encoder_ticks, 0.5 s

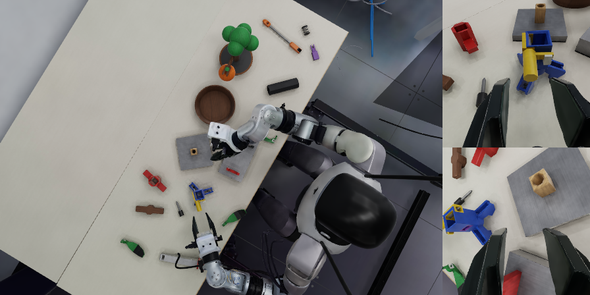R joints -54 -5 7 11 95 73 -53, 318 61 88, 34 64 -69, 33 -77 -55, 31. L joints 11 40 28 -9 -24 14 -59, 243 246 75, 71 -58 -40, -65 -76 -4, 31. Camera 293 65 1083, 2 -3 -100, -83 -56 0
1429,1988,2131,2171,3132,2880,1439,31,2177,2508,2361,1942,1777,2205,1381,31

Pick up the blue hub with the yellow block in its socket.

1319,2086,2277,2259,3044,2902,1439,31,2177,2508,2361,1942,1777,2205,1381,30
